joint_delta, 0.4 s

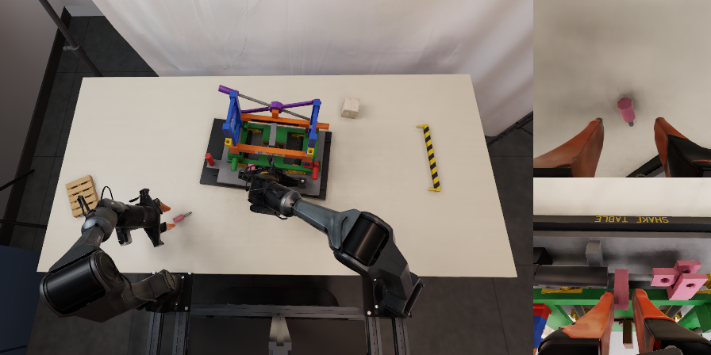R joints 58 117 -82 -33 49 -95, 323 17 88, 49 -6 -87, 14 99 1, 18. L joints 37 88 -28 -33 42 -56, 198 319 55, 18 -33 -93, 93 36 5, 43. Camera 2 -3 980, 33 3 -94, 2 -100 -3

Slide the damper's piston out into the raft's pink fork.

R508531445521531481499 L500500500500500500501
